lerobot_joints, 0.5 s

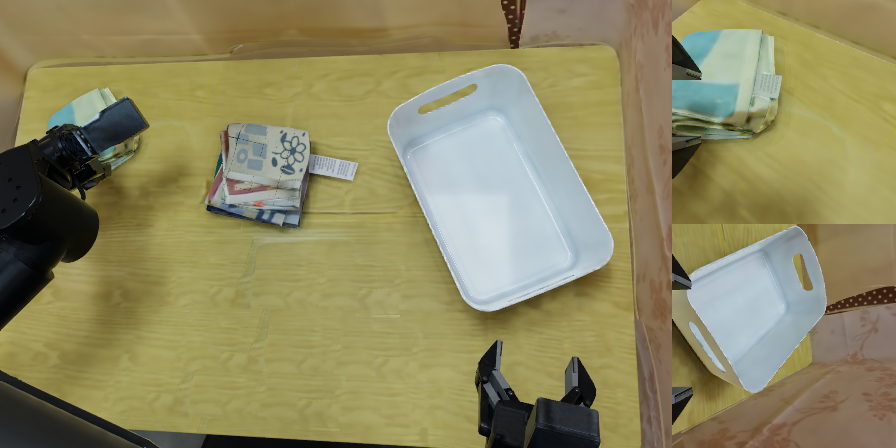R joints 62 -30 -3 -148 -26 25 -17, 249 -229 198, 81 13 -58, 15 -99 -1, 72. L joints 18 31 -9 -111 -54 69 -51, 309 458 75, 29 36 -89, -55 -69 -46, 44. Camera 202 -126 871, 16 22 -96, 37 -92 -15
{"right_j1.pos": 62.1, "right_j2.pos": -30.4, "right_j3.pos": -3.1, "right_j4.pos": -147.8, "right_j5.pos": -25.9, "right_j6.pos": 25.5, "right_j7.pos": -16.9, "right_grip.pos": 67, "left_j1.pos": 18.1, "left_j2.pos": 31.1, "left_j3.pos": -8.7, "left_j4.pos": -111.3, "left_j5.pos": -53.7, "left_j6.pos": 69.4, "left_j7.pos": -51.4, "left_grip.pos": 41}

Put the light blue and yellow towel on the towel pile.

{"right_j1.pos": 62.1, "right_j2.pos": -30.4, "right_j3.pos": -3.1, "right_j4.pos": -147.8, "right_j5.pos": -25.9, "right_j6.pos": 25.5, "right_j7.pos": -16.9, "right_grip.pos": 67, "left_j1.pos": 15.7, "left_j2.pos": 26.5, "left_j3.pos": -6.7, "left_j4.pos": -101.3, "left_j5.pos": -49.7, "left_j6.pos": 61.9, "left_j7.pos": -43.7, "left_grip.pos": 43}
